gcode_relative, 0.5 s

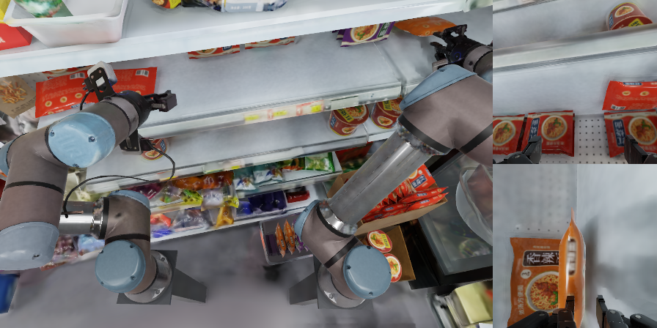R 748 -653 59, 93 19 -32, -31 -6 -95, 27. L 373 230 180, 84 -1 -55, 0 100 -1, 88. Camera -97 -25 678, 48 3 -87, 2 -100 -2

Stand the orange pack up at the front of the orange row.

T1 G91 G1 X18.0 Y3.3 Z25.0 A1.8 B-9.0 C0.1 S70.3
